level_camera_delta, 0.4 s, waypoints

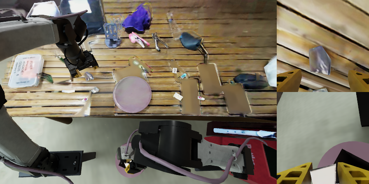R -47 685 -78, -67 57 -47, -21 47 86, 29. L -227 523 312, 1 100 3, 87 -2 49, 58. Camera 1037, 1 93 37, 100 -1 0

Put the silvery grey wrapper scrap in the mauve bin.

R494536501500500502498 L497536486494502502501
